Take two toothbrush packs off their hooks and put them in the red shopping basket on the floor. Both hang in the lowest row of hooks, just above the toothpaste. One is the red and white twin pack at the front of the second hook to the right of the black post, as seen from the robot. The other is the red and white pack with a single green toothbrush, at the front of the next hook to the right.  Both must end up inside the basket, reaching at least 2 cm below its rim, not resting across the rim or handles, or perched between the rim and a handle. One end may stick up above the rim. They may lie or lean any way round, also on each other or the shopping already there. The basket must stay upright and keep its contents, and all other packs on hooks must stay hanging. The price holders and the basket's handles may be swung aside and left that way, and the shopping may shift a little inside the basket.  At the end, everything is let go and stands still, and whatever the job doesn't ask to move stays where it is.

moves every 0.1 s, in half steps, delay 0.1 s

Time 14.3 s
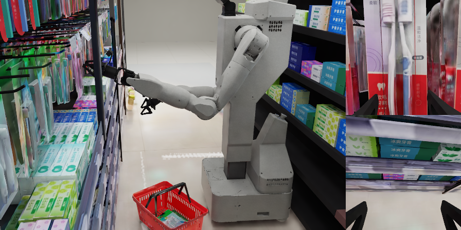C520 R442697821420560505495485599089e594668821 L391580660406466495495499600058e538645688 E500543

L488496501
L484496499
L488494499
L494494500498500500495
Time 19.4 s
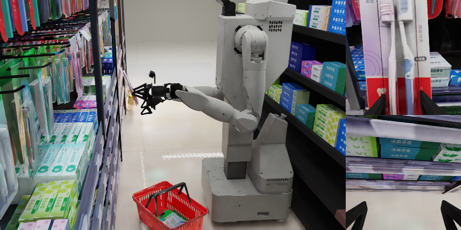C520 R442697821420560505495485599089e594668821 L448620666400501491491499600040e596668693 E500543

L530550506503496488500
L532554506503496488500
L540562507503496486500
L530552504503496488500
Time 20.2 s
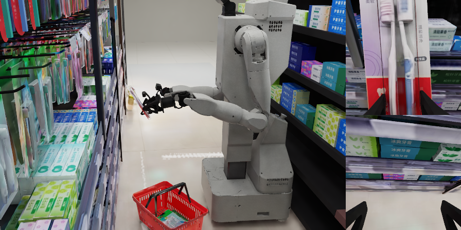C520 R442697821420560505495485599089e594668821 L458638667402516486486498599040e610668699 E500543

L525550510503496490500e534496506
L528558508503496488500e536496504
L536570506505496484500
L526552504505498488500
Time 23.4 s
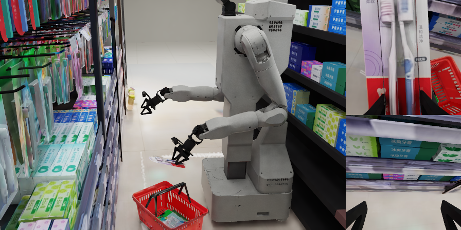C520 R442697821420560505495485599089e594668821 L500724677436573476461496592040e639662708 E500543

L523546510505498490500
L528554502503496488500
L536566502503494486500
L526548504503496490500
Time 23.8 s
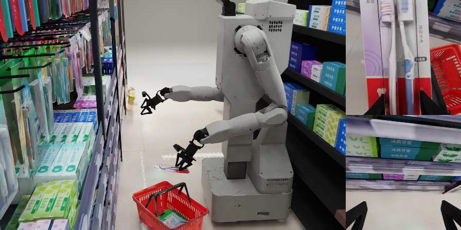C520 R442697821420560505495485599089e594668821 L504733679442578477459497591040e640662708 E500543

L522544507503496490500e499502490
L526552508503494488500e495502488
L527564510505496488500
L522546501503498490500
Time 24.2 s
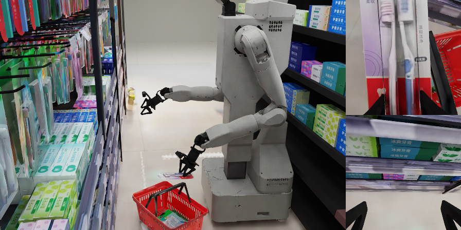C520 R442697821420560505495485599089e594668821 L511746682450584477456498590040e639663708 E500543

L518536499503496492500
L516534505503496492500
L516536505503496492500
L518534503502498494500e495502488
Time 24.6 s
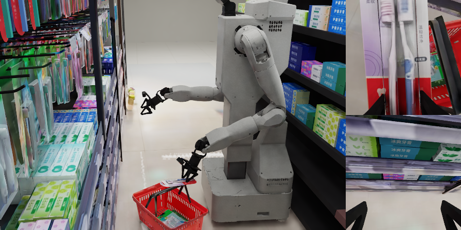C520 R442697821420560505495485599089e594668821 L514754681455587477454500589040e637663707 E500543

L514526505502498494500e499502484
L508516501
L504510494
L506512494498498498500
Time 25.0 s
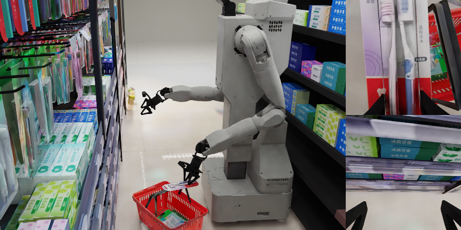C520 R442697821420560505495485599089e594668821 L517759684459589479453499588040e636664707 E500543

L506514498
L508514501500498496500
L506514500
L504510500e497502486
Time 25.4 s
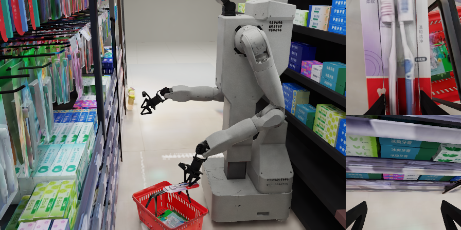C520 R442697821420560505495485599089e594668821 L518761683460589478453501588040e636664707 E500543

L502506500e499500486
hold
L500500494
L500498496
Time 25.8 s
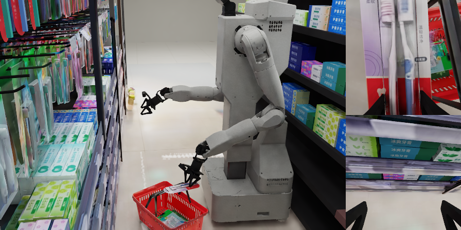C520 R442697821420560505495485599089e594668821 L519763684461590479452500588040e636664705 E500543

hold
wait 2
L498532498505500492500
L494562496509500485500
L488552495507500486500
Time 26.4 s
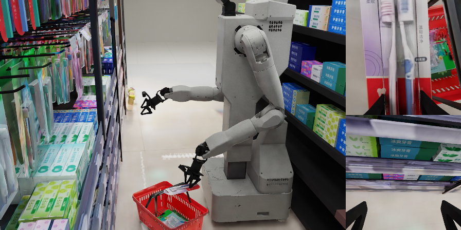C520 R442697821420560505495485599089e594668821 L519767683464591480452501588040e633664705 E500543

L482546499507500488500
L486558503509500487500
L492576503511500483500
L492544499505500488500
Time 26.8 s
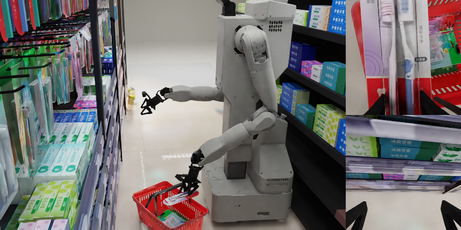C520 R442697821420560505495485599089e594668821 L518779683474595485452501588040e622667704 E500543

L490542501505500490500
L491558507509500489500e437506484
L498576506509500483500e417506480
L490542497505502490500
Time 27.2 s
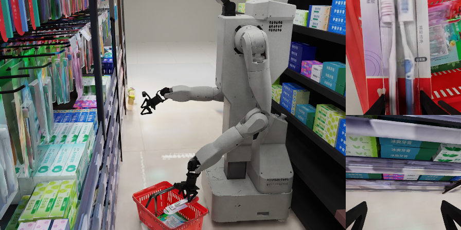C520 R442697821420560505495485599089e594668821 L518788684481598489452500588040e613668702 E500543

L484540499505500492500
L488556501507500488500
L498574504509500483500
L486540503505500490500
